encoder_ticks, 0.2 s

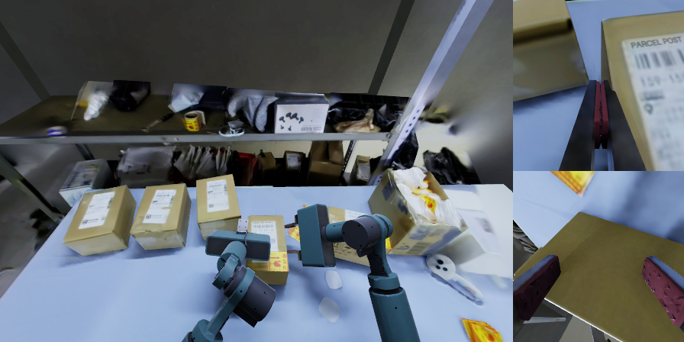R joints 128 -122 78 91 2 -93 -78, 541 -95 73, 33 54 -77, -91 -3 -42, 66. L joints -83 -131 149 -95 65 78 -31, 546 39 90, 69 -7 -72, -10 -100 0, 0. Base. Camera 206 3 665, 74 0 -68, 1 -100 0
3504,663,2931,3084,2068,987,1161,66,1106,552,3740,966,2793,2935,1693,0,0,0,2048

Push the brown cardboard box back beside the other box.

3520,668,2938,3070,2075,990,1161,66,1086,548,3731,986,2792,2939,1669,0,0,0,2048
